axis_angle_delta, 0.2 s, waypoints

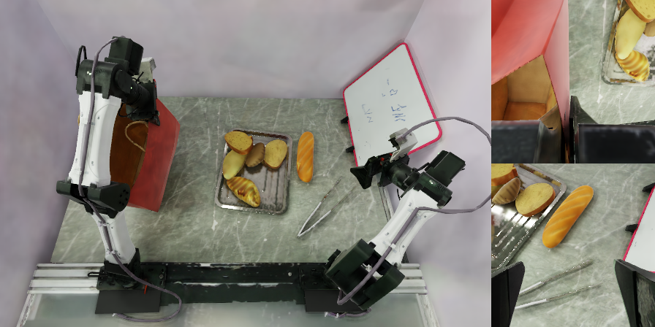R 268 -383 253, 83 43 -36, 45 -89 -2, 86. L 359 217 322, 46 -14 -88, 1 -99 17, 3. Camera -166 -12 971, 51 -3 -86, -1 -100 3

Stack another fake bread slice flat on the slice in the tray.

right position: 0.6 0.9 -0.4; rotation: -0.82 0.44 0.38 0.4; gripper: 8.7
left position: 0.0 0.0 0.0; rotation: 0.15 -0.95 0.26 0.5; gripper: 0.0
